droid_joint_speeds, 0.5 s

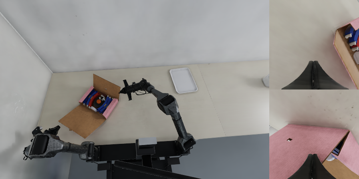R joints 28 139 -104 74 49 42, 428 106 89, 6 84 -53, -86 -23 -46, 0. L joints 87 110 -50 -56 64 94, 175 552 91, 74 -18 -65, 29 -78 56, 0. Camera -99 27 1070, 49 -3 -87, -7 -100 0

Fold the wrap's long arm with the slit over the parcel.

[0.24, -0.13, 0.26, 0.15, -0.21, -0.09, 1.00, 0.00, 0.00, 0.00, 0.00, 0.00, 0.00, 1.00]
